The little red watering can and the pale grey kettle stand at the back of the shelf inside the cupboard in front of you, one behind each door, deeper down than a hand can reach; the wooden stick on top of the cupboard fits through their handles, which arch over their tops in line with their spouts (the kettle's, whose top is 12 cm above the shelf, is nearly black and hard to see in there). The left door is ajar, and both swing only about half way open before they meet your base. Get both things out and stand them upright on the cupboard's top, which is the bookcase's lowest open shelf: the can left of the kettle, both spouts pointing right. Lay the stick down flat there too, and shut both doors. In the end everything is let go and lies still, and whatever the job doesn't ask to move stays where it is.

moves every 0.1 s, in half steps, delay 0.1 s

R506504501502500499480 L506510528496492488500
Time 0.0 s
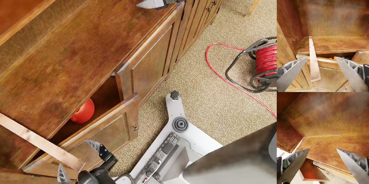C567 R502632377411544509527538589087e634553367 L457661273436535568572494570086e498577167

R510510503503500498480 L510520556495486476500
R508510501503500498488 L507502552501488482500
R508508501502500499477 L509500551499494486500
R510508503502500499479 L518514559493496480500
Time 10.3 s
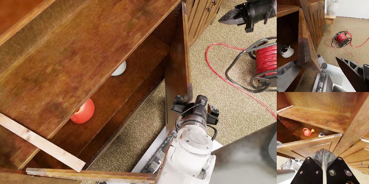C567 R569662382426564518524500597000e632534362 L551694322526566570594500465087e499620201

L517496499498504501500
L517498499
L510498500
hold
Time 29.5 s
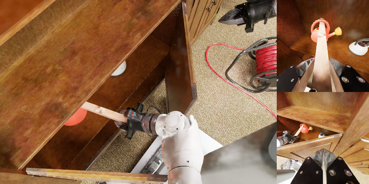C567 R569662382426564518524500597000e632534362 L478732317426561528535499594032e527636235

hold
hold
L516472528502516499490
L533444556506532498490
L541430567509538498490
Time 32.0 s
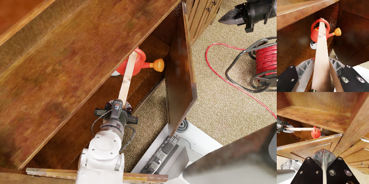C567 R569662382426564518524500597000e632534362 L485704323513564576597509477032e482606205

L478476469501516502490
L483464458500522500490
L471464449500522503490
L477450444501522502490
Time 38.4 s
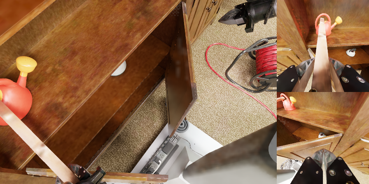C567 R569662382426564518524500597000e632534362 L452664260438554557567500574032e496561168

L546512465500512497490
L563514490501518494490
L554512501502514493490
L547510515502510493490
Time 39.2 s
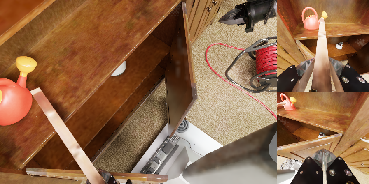C567 R569662382426564518524500597000e632534362 L472668260454557568580492560032e497558167

L561508537504514492490
L562508535503514490490
L565506539503514490490
L562506535504514492490
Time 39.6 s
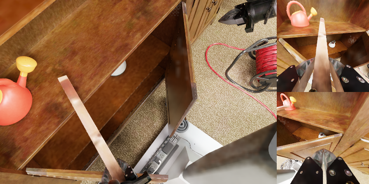C567 R569662382426564518524500597000e632534362 L484670268465557574585486551032e495562168

L562508535504514492490
L564510534501514492490
L563508533501514492490
L563506533503514490490
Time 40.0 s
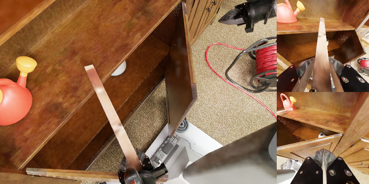C567 R569662382426564518524500597000e632534362 L497671275475558578589481542032e494567169

L565508536501514492490
L563508533501514492490
L563506533501512492490
L563510533498512491490
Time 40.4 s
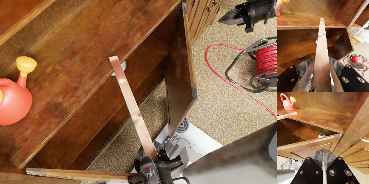C567 R569662382426564518524500597000e632534362 L509673281487558580591475533032e492574171

L561510534498512491490
L555516536495512494490
L553524540494512495490e504558515
L546522540495510496490e507558515
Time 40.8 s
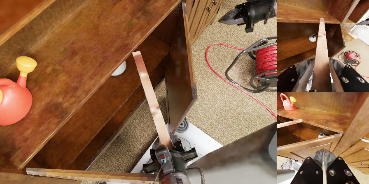C567 R569662382426564518524500597000e632534362 L522677288497561579592471526032e490583175

L526534541493504500490
L513548543490502503490
L509548541490504503490
L493550540489500506490
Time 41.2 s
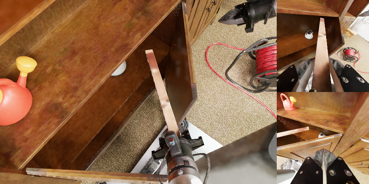C567 R569662382426564518524500597000e632534362 L529685296501566575593472523032e491596181

L483556541488496507490
L481554537488494507490
L475554537488494507490
L472558536488492507490
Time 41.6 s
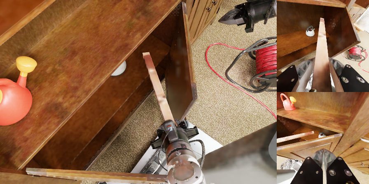C567 R569662382426564518524500597000e632534362 L527696304497572569593478528032e493608190

L468554534489492509490
L470554533487490510490
L468554537486488508490e526548551
L471550537488488507490
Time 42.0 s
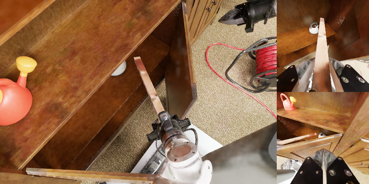C567 R569662382426564518524500597000e632534362 L522707311489577562593485535032e496617200

L470548530488488507490
L475544524486490505490
L480534523489490506490
L479524521492492506490
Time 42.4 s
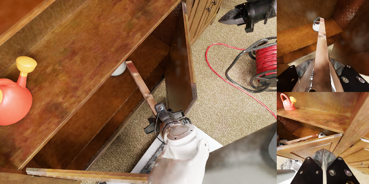C567 R569662382426564518524500597000e632534362 L518716317481582554590492543032e500624209

L489514509494496502490
L488512507494496502490
L489512511495496504490
L491510514497496502490
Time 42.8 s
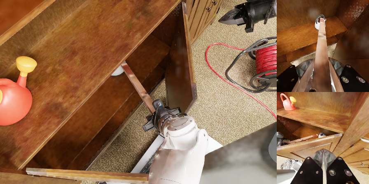C567 R569662382426564518524500597000e632534362 L516720319478584550589496546032e503627215

L489510509496496501490
L489510509496496501490
L489508511497496502490
L490510510495496504490
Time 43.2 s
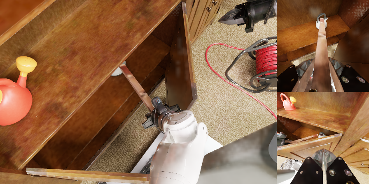C567 R569662382426564518524500597000e632534362 L515722321476585547587498549032e504628218

L492506506
L494500502
L494498499
L496498501
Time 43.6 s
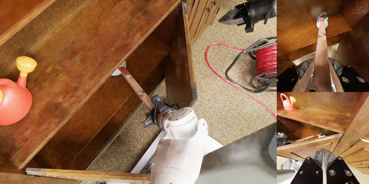C567 R569662382426564518524500597000e632534362 L514723322474585545587500550032e505629220

L496498501
L496498501
L496498501
L496498501
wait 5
L494516515503500500490
L488532527505500504490
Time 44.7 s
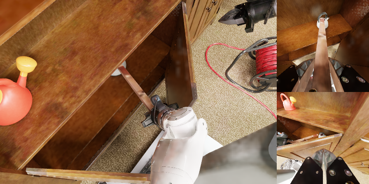C567 R569662382426564518524500597000e632534362 L514724323474585546587500550032e506629221

L482542532506500505490
L483546528505500504490
L481546527504500505490
L482544529505500506490
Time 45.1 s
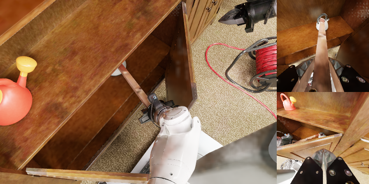C567 R569662382426564518524500597000e632534362 L511731330472582549587499550032e508631227

L480542530506500505490
L479542529505500504490
L471538527504502505490
L467532530505504506490
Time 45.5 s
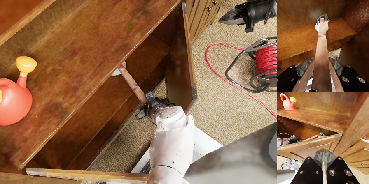C567 R569662382426564518524500597000e632534362 L507739336470579553587499550032e512632235

L460528530506504505490
L463526531505506504490
L457522530502506503490
L457520530501508502490
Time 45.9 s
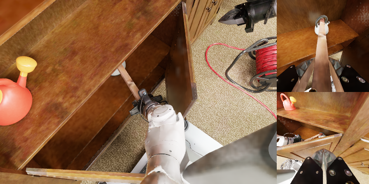C567 R569662382426564518524500597000e632534362 L500744343471576558588498547032e514631244

L455516530500508500490
L453516528500508500490
L472506516502504503490
L489498499505498506490
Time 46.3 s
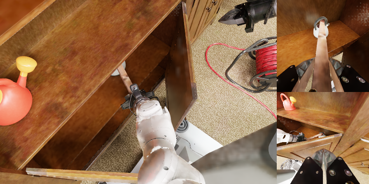C567 R569662382426564518524500597000e632534362 L493746351475576560591497542032e517628254

L507494492508496507490
L519490498509498506490
L521484501509498506490
L520482500509496506490
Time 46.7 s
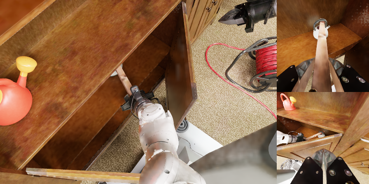C567 R569662382426564518524500597000e632534362 L493745349469571563590499544032e517629251

L529474498512496506490
L533466497512494506490
L538462494512494506490
L540456497512494506490
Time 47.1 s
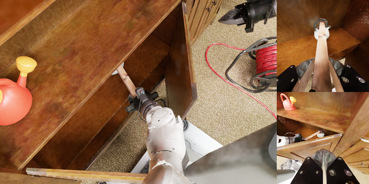C567 R569662382426564518524500597000e632534362 L496739348462565566587501549032e517631245

L530474500508496504490
L518490504
L507498502
L504500502
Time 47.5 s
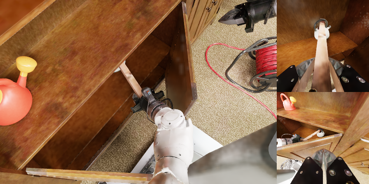C567 R569662382426564518524500597000e632534362 L500735347459562567586501552032e517632242

L504498502
L504498502
L507498502
L506500501
L504500502
L504498502
L504498502
L505498504
L504498502
L504498502
L495482516501518502490
L487464530501532502490
L477448533504536502490
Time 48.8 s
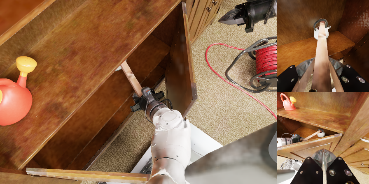C567 R569662381426564518524500597000e632534362 L499734348464562570589501545032e514631240

L489448531504538502490
L494452515502538503490
L494452505502538503490
L494454489504538502490
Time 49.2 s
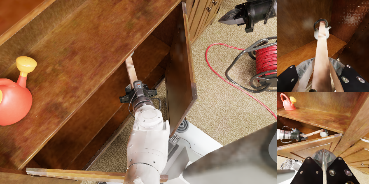C567 R569662381426564518524500597000e632534362 L496725352483561577598502520032e500625235

L497452480503536500490
L498454464501536502490
L500452457501538502490
L498450438501538502490
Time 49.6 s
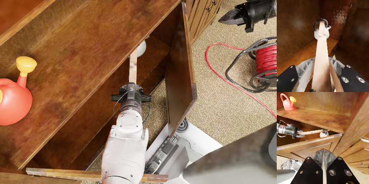C567 R569662381426564518524500597000e632534362 L494716346503561579600502494032e488617227

L497446427498536501490
L498452428498528501490
L501456439500522500490
L503462442500520500490
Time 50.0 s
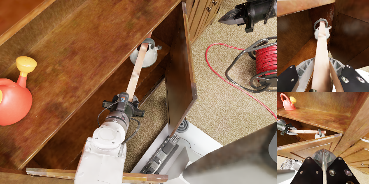C567 R569662381426564518524500597000e632534362 L492707331520562576596503472032e479606215

L496452432500520500490
L495442421502518499490
L494434419503514500490e502450420
L499430423503512500490e509450420
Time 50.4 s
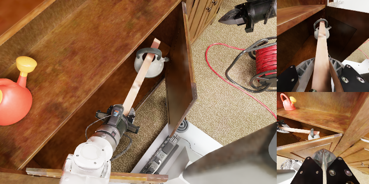C567 R569662381426564518524500597000e632534362 L491697315529563572592503461032e477596203

L503418435506506498490
L503410442507504500490
L510400457510500500490
L515394471511496501490
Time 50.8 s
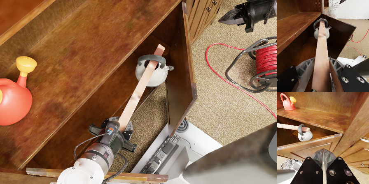C567 R569662381426564518524500597000e632534362 L490682301531561573591504458032e480584187

L520388490513490500490
L519386505514484499490
L510398523512474499490
L503414533509468498490
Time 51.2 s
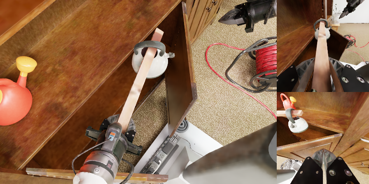C567 R569662381426564518524500597000e632534362 L491661298522556580595508468032e487573176

L494438538508468497490
L486458538506468498490
L478478534503466498490
L480486536504466495490
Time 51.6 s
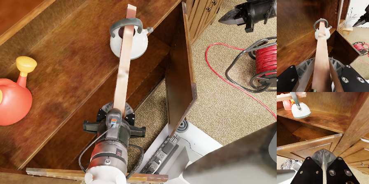C567 R569662381426564518524500597000e632534362 L486650305501552585600508494032e489570173

L481500535502468493490
L480508533500468493490
L480512530500466493490
L479514529501466494490
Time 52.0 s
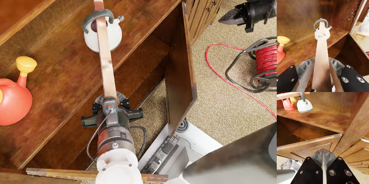C567 R569662381426564518524500597000e632534362 L480650312481552583598504520032e485576178

L482516526501468494490
L481516525499466496490e487564545
L475516524499464496490e492570552
L477514523499466496490
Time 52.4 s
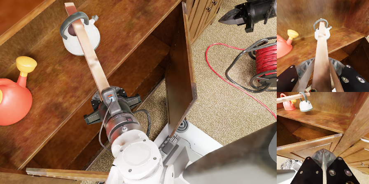C567 R569662381426564518524500597000e632534362 L475654316463554575590501544032e481587188

L482522516498474497490
L490528513499484498490
L490530507499488498490
L492520503500492500490
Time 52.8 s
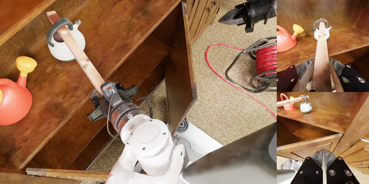C567 R569662381426564518524500597000e632534362 L472658319452556567582500558032e480596197

L498516501
L501516502
L501518502
L501518502
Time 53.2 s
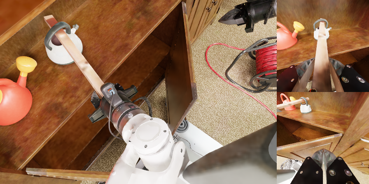C567 R569662381426564518524500597000e632534362 L471662319450556566580501560032e480599198

L502518499
L504520499
L503512500
L503506500
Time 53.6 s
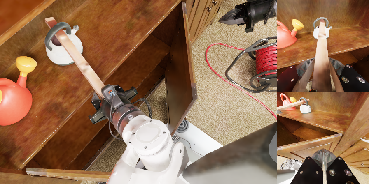C567 R569662381426564518524500597000e632534362 L471664319450556566580501560032e481600199

hold
hold
hold
hold
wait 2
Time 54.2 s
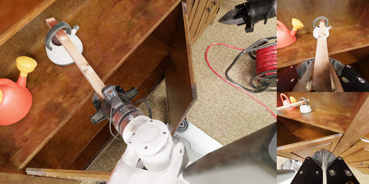C567 R569662381426564518524500597000e632534362 L472665319450556566580500560032e481599198

hold
L494502472500506500490
L488504441500514500490
L484506429497514500490
L489502436499514498490
L487500434500516500490
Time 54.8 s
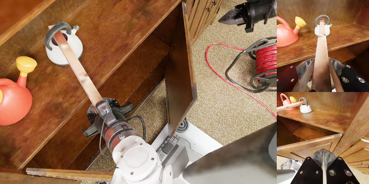C567 R569662381426564518524500597000e632534362 L469666309457556570585500552032e483590187

L485502434500516500490
L485504434500516500490
L479504430498514501490
L478506431498512501490
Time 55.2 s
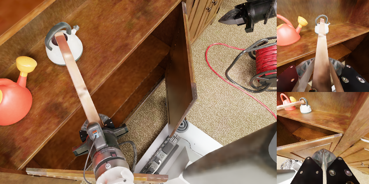C567 R569662381426564518524500597000e632534362 L467666296466556576591500541032e487577176

L491508446498522501490
L502512456498530501490
L511514491498532501490
L521514527498534501490
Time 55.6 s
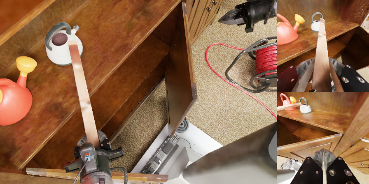C567 R569662381426564518524500597000e632534362 L468668287480557580597500524032e491570172

L518508559500536503490
L507506568498534504490
L494500545500520503490
L487496545501514504490
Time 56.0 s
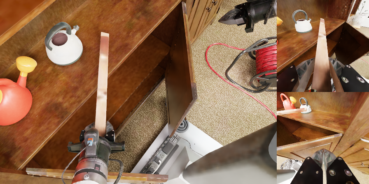C567 R569662381426564518524500597000e632534362 L473670297500558582600501500032e486576177

L485502559498518504490
L486494571501520504490
L475494567500514503490
L477496568497512502490e480544550
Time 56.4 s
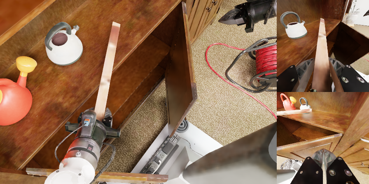C567 R569662381426564518524500597000e632534362 L472671308510558581599502486032e482583184

L477490568500512503490e483540551
L477490568500510503490
L474496568494508502490
L477492568496508501490
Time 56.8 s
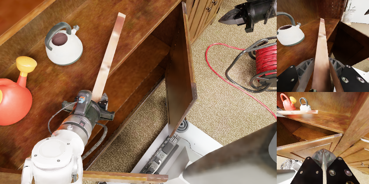C567 R569662381426564518524500597000e632534362 L469671322517561578597502477032e478590196

L475494567496506501490
L475500567493504500490
L480498563493504500490
L484498535
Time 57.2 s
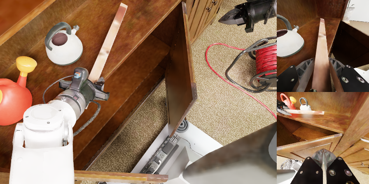C567 R569662381426564518524500597000e632534362 L466671336521564574596501472032e474594209

L485506527496502501490
L489512529
L490506533496500501490
L487508523
